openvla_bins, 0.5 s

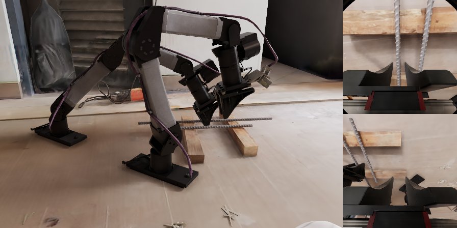R 169 -6 872, 24 90 36, 7 35 -93, 36. L 139 34 1110, 51 79 33, 6 35 -93, 36. Camera 464, 0 -93 -36

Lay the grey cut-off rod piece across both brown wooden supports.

128 128 128 128 128 128 108 109 91 112 128 131 122 108
